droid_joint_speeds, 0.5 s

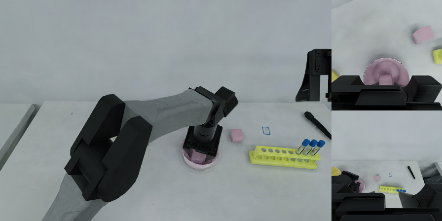R joints 1 72 72 -41 1 1, 338 -298 283, 74 0 -67, 0 -100 0, 73. L joints -47 139 118 -53 -9 -25, 345 -56 36, 29 -10 -95, -35 -94 -1, 45. Camera -18 55 586, 72 -2 -69, -1 -100 1

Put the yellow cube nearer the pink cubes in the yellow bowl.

[0.00, 0.00, 0.00, 0.00, 0.00, 0.00, 0.01, 0.05, -0.37, -0.07, -0.05, 0.02, 0.07, 0.39]
